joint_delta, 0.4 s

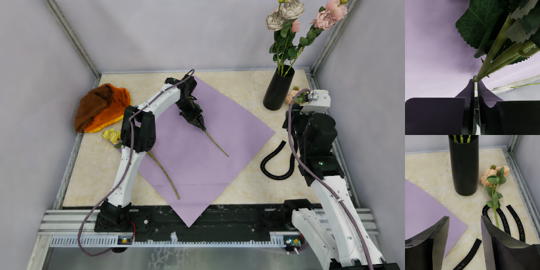R joints 3 43 37 -5 10 2, 313 -316 244, 97 -12 -20, -12 -99 0, 40. L joints -25 146 128 -69 25 -60, 395 7 23, -14 -40 -91, 57 -78 26, 5. Camera -112 -20 851, 49 3 -87, 0 -100 -3

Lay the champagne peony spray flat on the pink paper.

R500500500500500500502 L503500586404502503495
